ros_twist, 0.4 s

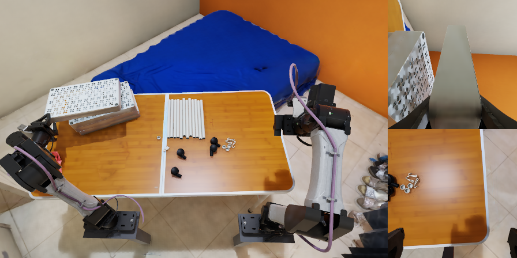R 274 -354 313, 47 0 -88, -2 -100 -1, 90. L 382 612 195, 99 6 -8, 8 3 100, 35. Camera -137 -37 947, 53 2 -85, 2 -100 -1

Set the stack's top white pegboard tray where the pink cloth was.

right_twist: {linear: {x: 0.000, y: 0.000, z: 0.000}, angular: {x: 0.00, y: 0.00, z: 0.00}}
right_gripper: {position: 0.090}
left_twist: {linear: {x: -0.105, y: -0.047, z: -0.011}, angular: {x: -0.01, y: 0.14, z: 0.04}}
left_gripper: {position: 0.000}
